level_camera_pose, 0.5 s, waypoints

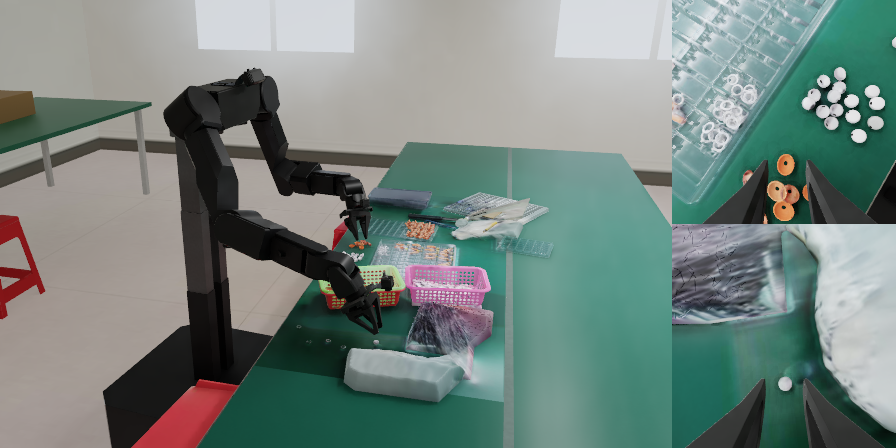R 98 769 1378, 52 83 -19, -35 1 -94, 29. L 84 769 1992, 20 83 -52, -93 0 -36, 29. Camera 815, 0 34 94, 100 0 0
R524692594552583481465501406029 L521692748520583448407500464029

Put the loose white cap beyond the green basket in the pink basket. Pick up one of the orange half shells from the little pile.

R524701594552583481465500406029 L522701748519584449406500465030
